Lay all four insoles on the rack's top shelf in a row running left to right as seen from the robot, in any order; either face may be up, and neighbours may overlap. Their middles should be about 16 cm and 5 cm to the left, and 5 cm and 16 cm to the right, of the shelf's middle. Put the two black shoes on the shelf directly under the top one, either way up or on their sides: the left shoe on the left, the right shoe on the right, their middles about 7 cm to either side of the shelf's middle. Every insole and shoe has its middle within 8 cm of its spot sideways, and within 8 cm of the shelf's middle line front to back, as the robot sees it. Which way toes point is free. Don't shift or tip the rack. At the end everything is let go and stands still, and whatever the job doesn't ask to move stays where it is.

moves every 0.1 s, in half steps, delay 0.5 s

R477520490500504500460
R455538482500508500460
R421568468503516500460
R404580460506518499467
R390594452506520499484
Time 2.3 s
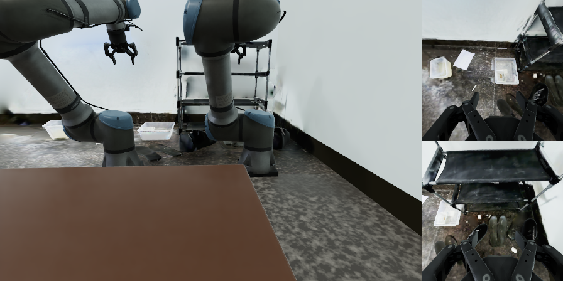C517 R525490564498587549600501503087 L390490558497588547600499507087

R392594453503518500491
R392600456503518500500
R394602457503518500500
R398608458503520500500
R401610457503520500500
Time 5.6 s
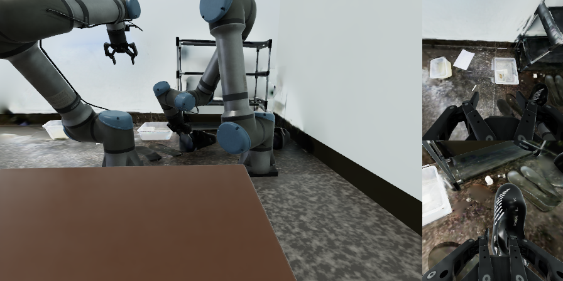C517 R466581542526583550589500454038 L390490558497588547600499507087

R503502500500500500488
R500500500500500500489
R500480500500500500489
R498458499
R492420491
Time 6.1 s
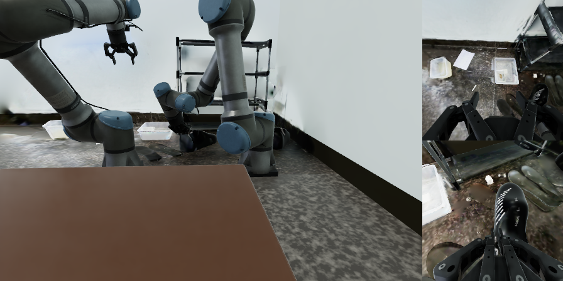C517 R466582542525583550589500454012 L390490558497588547600499507087

R484398485
R479392481
R479402481
R487442487
R494474495
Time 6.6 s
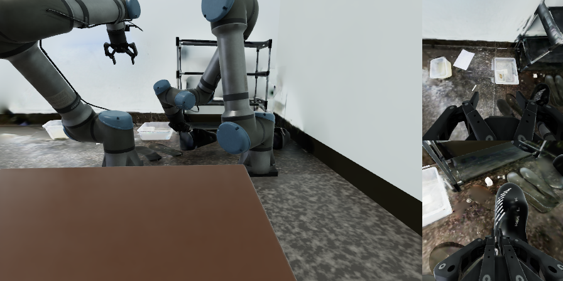C517 R466577541526583550589500454011 L390490558497588547600499507087

hold
hold
R508470503500494500490
R516442505500486500490
R530398511500478500490
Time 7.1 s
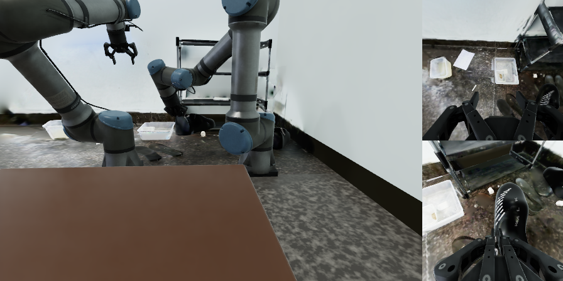C517 R463558538526583550589500454011 L390490558497588547600499507087

R537376514500472500490
R542360515500470500490
R542358515500468500490
R542356515500468500490
R543354516502468501490
R544356519502468501490
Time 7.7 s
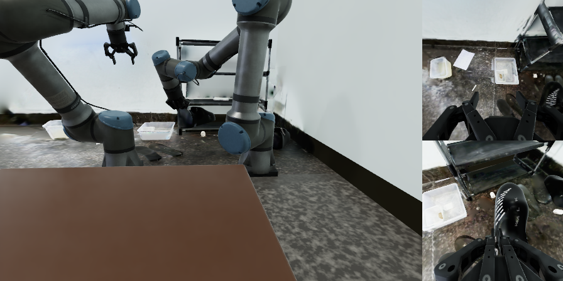C517 R466546539521583552593500463011 L390490558497588547600499507087

R544358522500468500490
R545364540500464500490
R545370556500462500490
R543390588502468501490
R539408605500476500490
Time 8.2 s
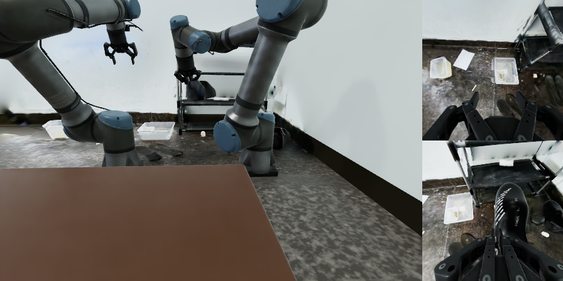C517 R476514542507583555599500488011 L390490558497588547600499507087

R535442630500488500490
R530464639
R523494645
R519504647
R514516641
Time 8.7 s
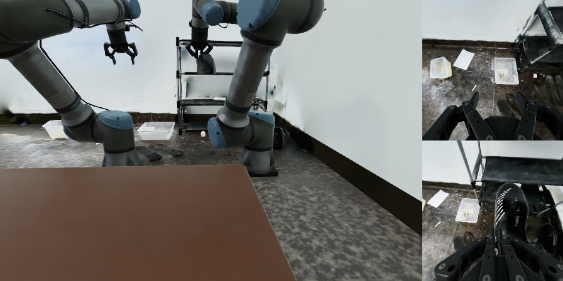C517 R486485555492583555599500515011 L390490558497588547600499507087

R511514634
R508514603
R505510581
R500510561
R498508560
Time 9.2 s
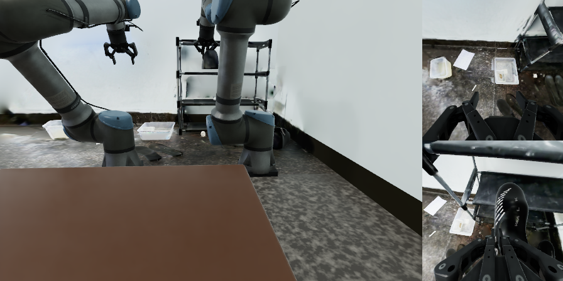C517 R492480587490583555598500519011 L390490558497588547600499507087

R496508553
R499506550
R499504530500500500527
R500502513500500500527
R500502500500500500527
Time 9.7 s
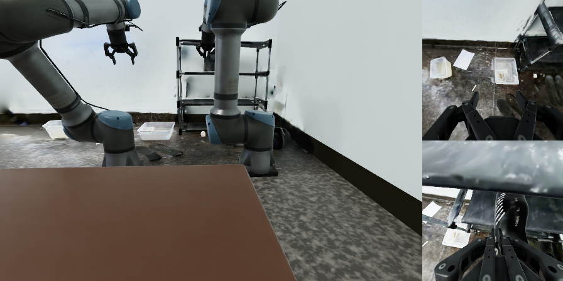C517 R493483609490583554598500519011 L390490558497588547600499507087

R500500500500500500517
hold
hold
hold
hold
